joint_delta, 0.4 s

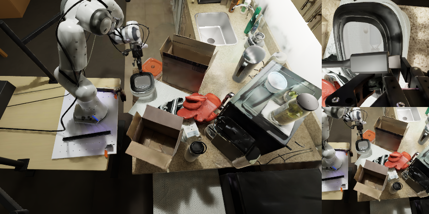R joints 45 24 10 -126 -33 115 75, 310 280 122, 7 -63 -78, -5 78 -63, 22. Camera 390 -531 1128, 4 45 -89, 100 -9 0

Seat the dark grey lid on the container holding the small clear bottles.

R495490504491517496487478
